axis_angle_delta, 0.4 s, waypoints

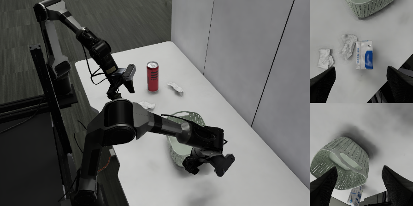R 362 -312 129, 11 43 -89, -83 -45 -32, 76. L 226 39 151, 30 -28 -91, -68 -73 0, 86. Camera 20 -824 912, 26 70 -67, 93 -36 0

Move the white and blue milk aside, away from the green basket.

right position: 1.3 -2.4 -1.3; rotation: 0.28 0.40 -0.87 28.6; gripper: 7.9
left position: 0.2 -0.3 -0.3; rotation: -0.83 -0.56 -0.07 0.3; gripper: 8.6
